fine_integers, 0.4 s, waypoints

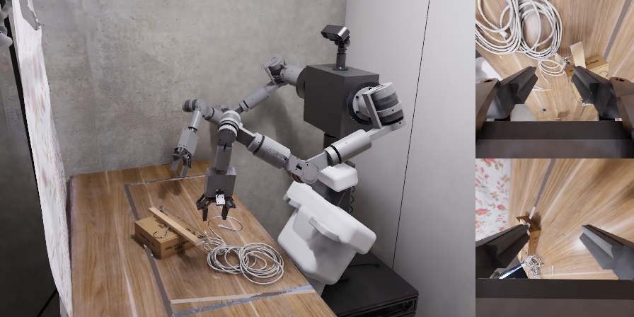R 636 -165 138, 46 46 -76, -54 -54 -65, 74. L 624 344 172, 3 -33 -94, 99 -10 7, 55. Camera 1024 1677 891, -32 -88 -34, -94 34 0
63624,-16525,13813,-22787,9460,-3425,7420,62371,34359,17221,21335,18987,-2864,5515

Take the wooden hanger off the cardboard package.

63611,-16506,13825,-22780,9464,-3416,7420,68933,30439,15882,16388,22429,-3407,4997
